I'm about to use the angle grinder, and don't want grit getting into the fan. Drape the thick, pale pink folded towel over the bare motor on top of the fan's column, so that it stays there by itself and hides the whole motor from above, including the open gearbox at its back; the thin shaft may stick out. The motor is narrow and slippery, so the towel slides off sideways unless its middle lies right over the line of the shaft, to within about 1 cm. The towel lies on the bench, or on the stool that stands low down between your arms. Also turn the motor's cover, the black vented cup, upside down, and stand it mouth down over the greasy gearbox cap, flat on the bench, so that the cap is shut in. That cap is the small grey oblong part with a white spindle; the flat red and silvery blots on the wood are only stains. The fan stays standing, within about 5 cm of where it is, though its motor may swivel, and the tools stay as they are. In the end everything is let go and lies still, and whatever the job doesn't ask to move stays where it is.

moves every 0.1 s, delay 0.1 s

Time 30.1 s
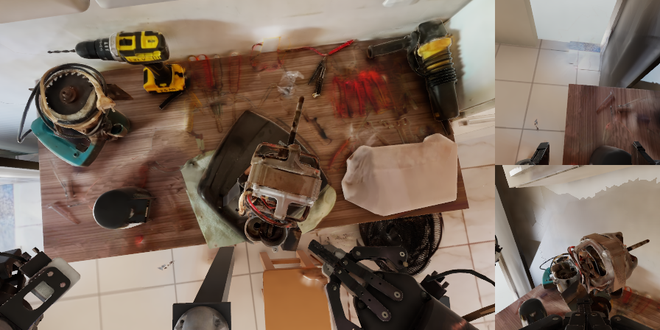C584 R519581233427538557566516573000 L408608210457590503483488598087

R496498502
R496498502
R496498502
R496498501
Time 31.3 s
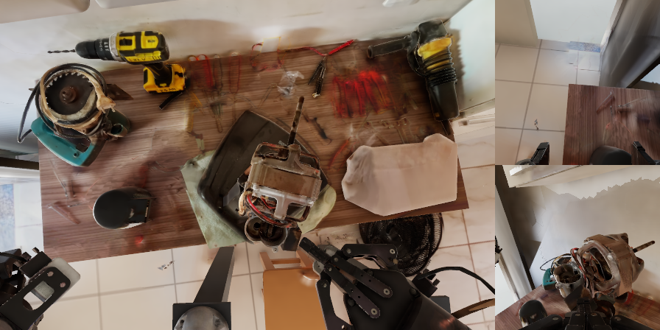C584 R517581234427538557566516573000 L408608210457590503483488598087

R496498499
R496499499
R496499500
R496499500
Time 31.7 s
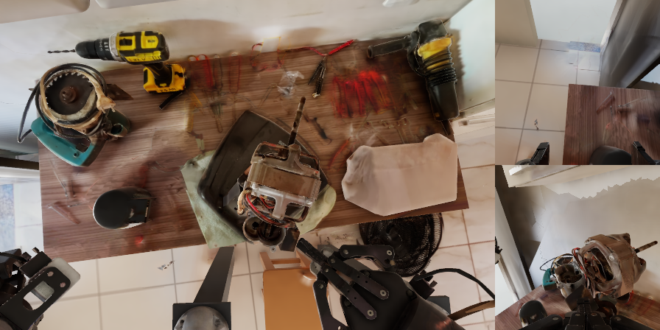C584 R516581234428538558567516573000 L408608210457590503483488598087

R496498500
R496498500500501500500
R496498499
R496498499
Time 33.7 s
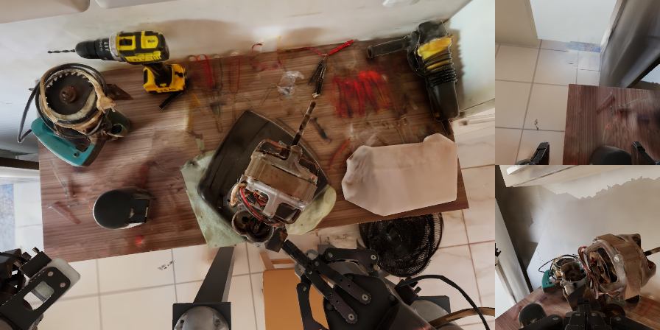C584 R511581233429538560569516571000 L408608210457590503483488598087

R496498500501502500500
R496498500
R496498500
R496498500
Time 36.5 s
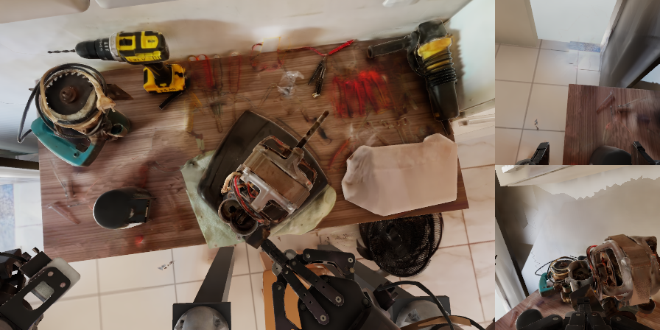C584 R505581234433538563572516567000 L408608210457590503483488598087

R496498501500501501500
R496498501
R496498501
R496498501500501500500
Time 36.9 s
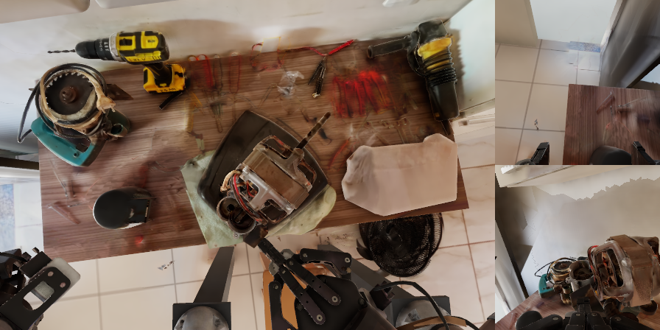C584 R504581234433538564573516567000 L408608210457590503483488598087

R496498501
R496499501
R496499501500501500500
R496499501
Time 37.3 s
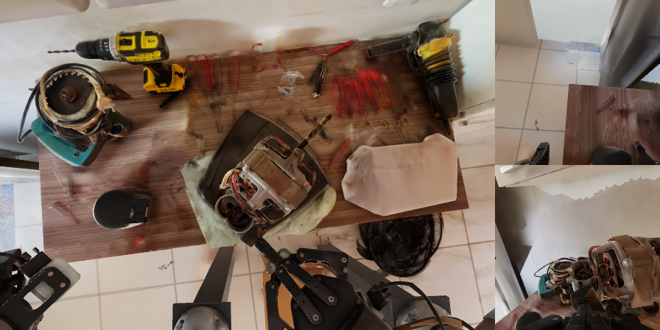C584 R503581234433538564573516566000 L408608210457590503483488598087

R496498501
R496498501500501500500
R496498502
R496498502
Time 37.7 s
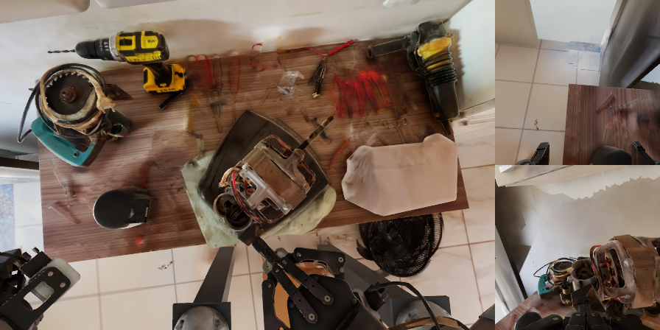C584 R502581234434538565574516566000 L408608210457590503483488598087

R496498502501501500500
R496499502
R496498501501502500500
R496498501
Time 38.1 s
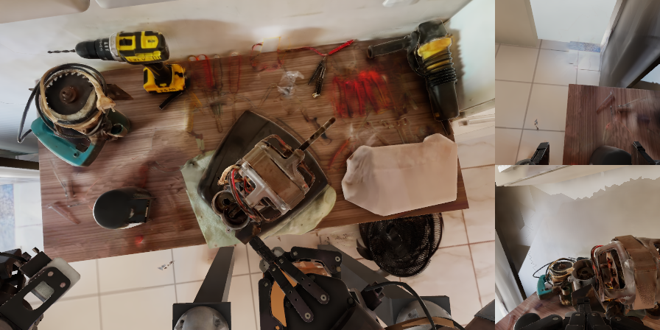C584 R501581235434538565574516565000 L408608210457590503483488598087

R496498501
R496498501
R496498502
R496498502
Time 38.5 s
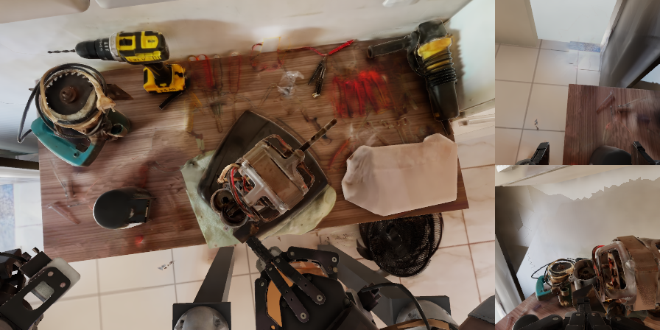C584 R500581235435538566575516564000 L408608210457590503483488598087

R496498502
R496499502500501501500
R496499502
R496499502
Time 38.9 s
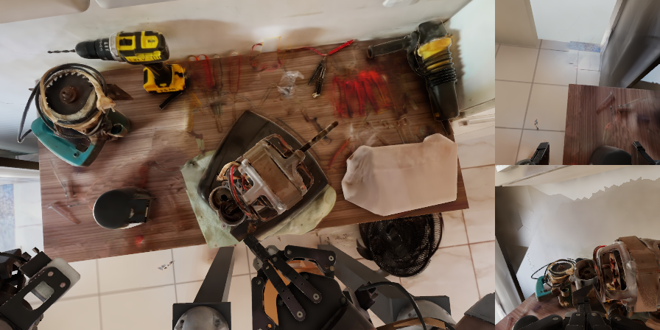C584 R499581235435538566575516564000 L408608210457590503483488598087

R497498502
R497498502
R497498502
R496498502500501500500
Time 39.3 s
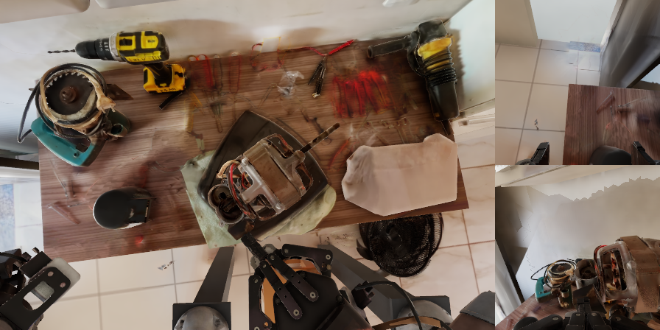C584 R498581236436538567575516564000 L408608210457590503483488598087

R496498502
R496498502
R496499502
R496499502500501500500
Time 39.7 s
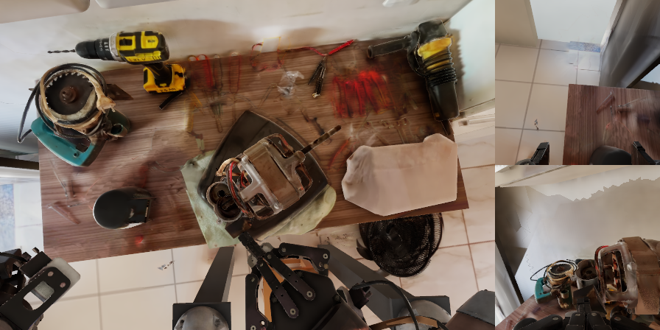C584 R498581236436538567576516563000 L408608210457590503483488598087

R496499502
R496499502
R497498502
R497498502500501500500
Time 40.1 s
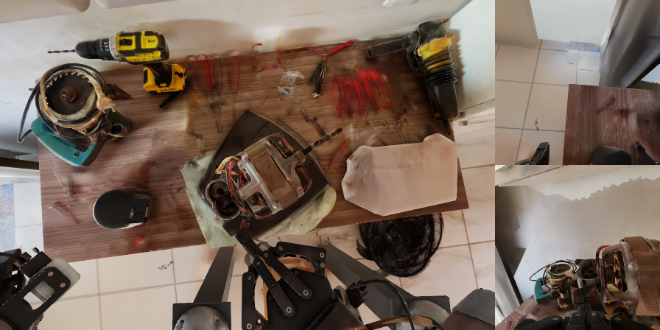C584 R497581237437538568576516563000 L408608210457590503483488598087

R497498502
R496498502
R496499502500502500500
R496499502
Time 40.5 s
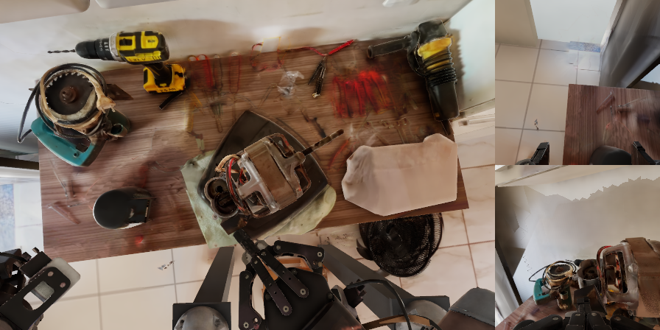C584 R496581237437538568577516562000 L408608210457590503483488598087

R496499502
R497499502
R497499502
R497499503
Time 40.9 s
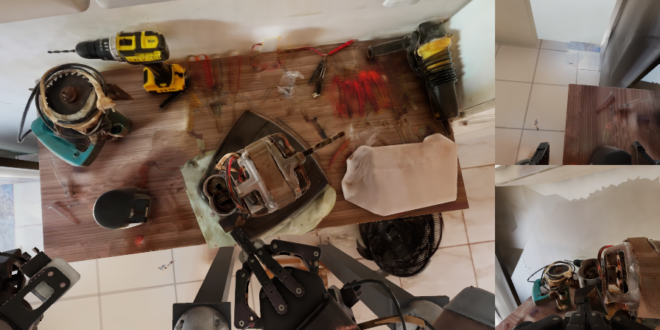C584 R495581237438538569578516561000 L408608210457590503483488598087

R496498503
R496498503500501501500
R496498503
R496498502
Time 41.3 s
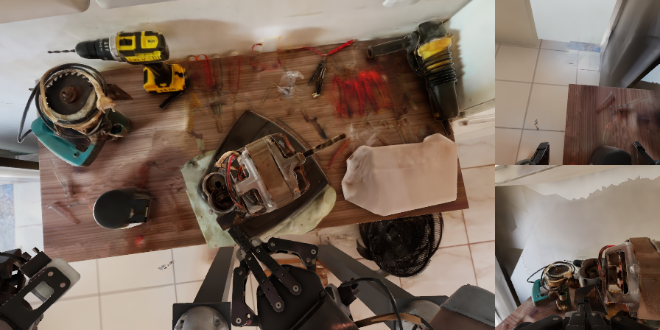C584 R494581238438538569578516561000 L408608210457590503483488598087

R497498502
R498498502
R498498501
R499498501
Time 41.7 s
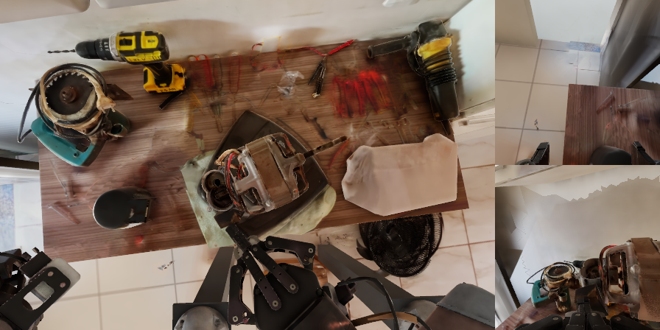C584 R494581239439538569578517560000 L408608210457590503483488598087

hold
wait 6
R504498495
R509495490
R522491479499501500500
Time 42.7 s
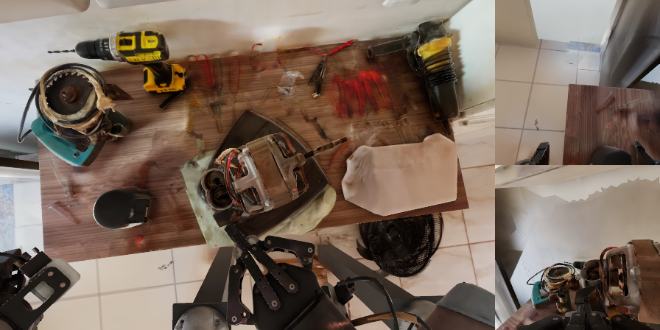C584 R494580239438537569578517560000 L408608210457590503483488598087

R534490469498502499500
R552508475491508499500
R567527485484514499500
R579547496478520499514
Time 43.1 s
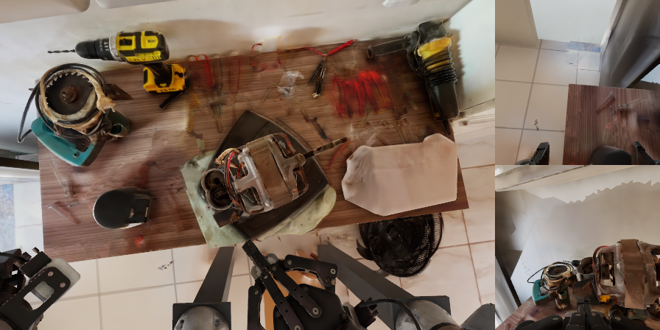C584 R501578233440539570579518558000 L408608210457590503483488598087

R586561504474524500506
R589570508473527499508
R589575509472529499508
R589577510471530499500
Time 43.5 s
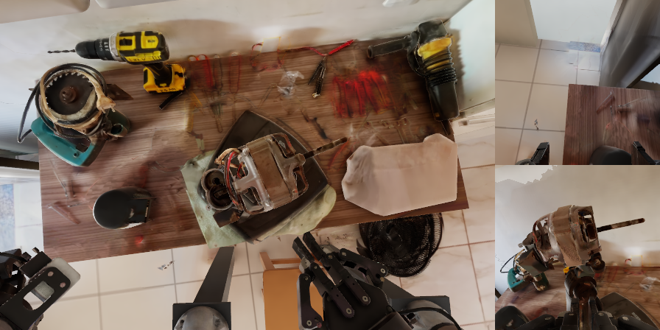C584 R521591234454554571589527538010 L408608210457590503483488598087

R589578511471530499500
R589578513470531499505
R589578514470531499505
R589577514469531499508
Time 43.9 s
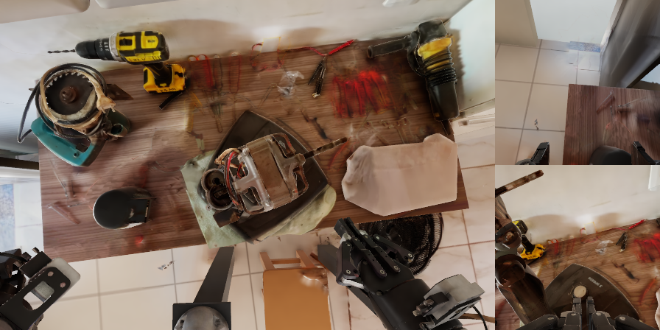C584 R542609237472570565595531507008 L408608210457590503483488598087

R589576514469532499508
R590574514468533500506
R590573514468533500505
R591572513467533501505
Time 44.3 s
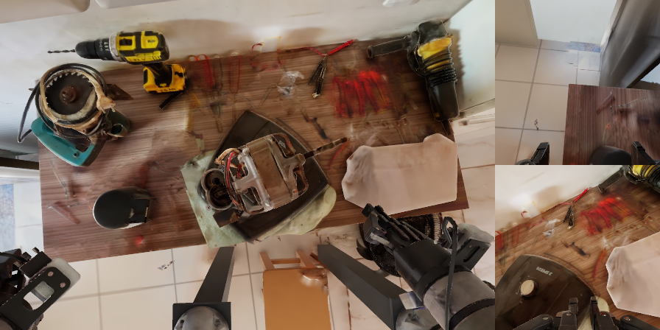C584 R563627242488586550593528475016 L408608210457590503483488598087

R592572512468533501505
R591570509468533502506
R590567507469532502506
R582560502472529503505
